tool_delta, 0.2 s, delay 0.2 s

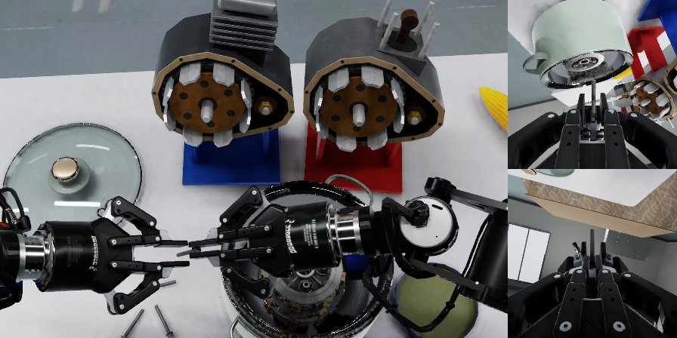R -63 669 240, -95 33 0, 8 24 -97, 10. L -94 684 239, 80 57 21, -8 -25 97, 22. Camera 902, 0 89 46, 100 0 0

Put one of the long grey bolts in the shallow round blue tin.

R502510472502512494490 L514496475506507509501
